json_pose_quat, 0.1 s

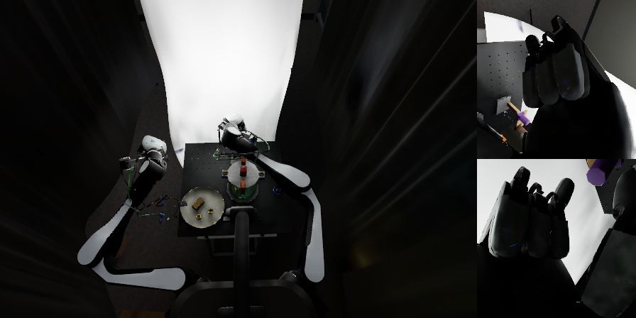R 599 13 189, 4 25 -97, -99 11 -1, 48, tips 40 107 69, 43 36 79, 23 76 1, 39 72 -12, 53 71 -25. L 468 363 215, 0 0 -100, 100 2 0, 94, tips 28 -133 77, 31 -13 89, 15 -76 10, 31 -76 -4, 44 -76 -15. Camera -127 35 1157, 54 -3 -84, -4 -100 1
{"right": {"position": [0.599, 0.013, 0.189], "rotation": [0.098, -0.660, 0.740, 0.084], "gripper": 0.048, "thumb": [0.040, 0.107, 0.069], "index": [0.043, 0.036, 0.079], "middle": [0.023, 0.076, 0.001], "ring": [0.039, 0.072, -0.012], "little": [0.053, 0.071, -0.025]}, "left": {"position": [0.468, 0.363, 0.215], "rotation": [0.001, -0.701, -0.713, -0.001], "gripper": 0.094, "thumb": [0.028, -0.133, 0.077], "index": [0.031, -0.013, 0.089], "middle": [0.015, -0.076, 0.010], "ring": [0.031, -0.076, -0.004], "little": [0.044, -0.076, -0.015]}}

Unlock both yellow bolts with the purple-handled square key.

{"right": {"position": [0.604, 0.017, 0.182], "gripper": 0.044}, "left": {"rotation": [0.000, -0.703, -0.712, -0.001]}}
